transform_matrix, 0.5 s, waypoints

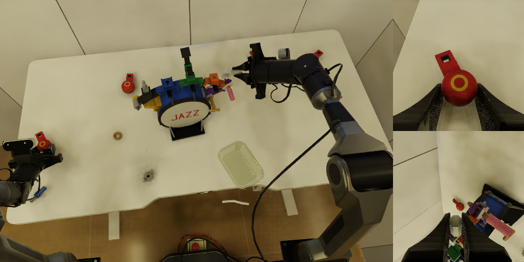R 483 -166 205, 53 58 -62, -70 -12 -70, 14. L 361 435 36, 78 5 -63, 6 -100 0, 39. Camera -7 -15 868, 43 -3 -90, -7 -100 -1
right matrix: 0.480 -0.702 0.527 0.483 -0.808 -0.119 0.577 -0.166 -0.342 -0.702 -0.624 0.205; gripper: 0.014
left matrix: 0.626 0.061 0.778 0.361 0.041 -0.998 0.045 0.435 0.779 0.004 -0.627 0.036; gripper: 0.039

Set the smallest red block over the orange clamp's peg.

right matrix: 0.479 -0.703 0.526 0.483 -0.808 -0.118 0.578 -0.167 -0.344 -0.701 -0.624 0.205; gripper: 0.000
left matrix: 0.592 -0.030 0.805 0.491 -0.188 -0.977 0.102 0.366 0.784 -0.211 -0.584 0.153; gripper: 0.000
